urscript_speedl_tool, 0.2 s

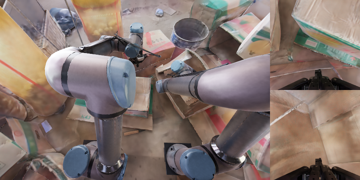R 470 736 439, 75 65 12, -66 75 4, 1. L 9 713 551, 1 100 -5, -96 0 -28, 1. Camera 945, -1 91 42, 100 1 0

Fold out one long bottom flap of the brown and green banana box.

speedl(in_tool([-0.007, -0.024, 0.015, 0.00, 0.00, 0.00]), a=5) # right
rq_move(137) # right
speedl(in_tool([0.019, -0.001, -0.020, 0.00, 0.00, 0.00]), a=5) # left
rq_move(254) # left
